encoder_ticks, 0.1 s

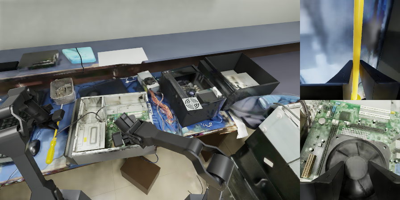R joints 56 105 78 -31 20 27, 302 34 104, 56 22 -80, 39 -92 2, 29. L joints 28 121 98 -78 15 18, 338 439 63, -4 -32 -95, 20 -93 30, 6. Camera -102 -41 786, 68 -1 -74, 2 -100 3
2687,3244,2934,1693,2272,2358,29,2369,3420,3163,1157,2222,2256,6

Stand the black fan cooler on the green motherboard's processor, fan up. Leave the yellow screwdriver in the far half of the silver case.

2687,3255,2911,1727,2273,2358,0,2372,3408,3180,1142,2203,2256,0
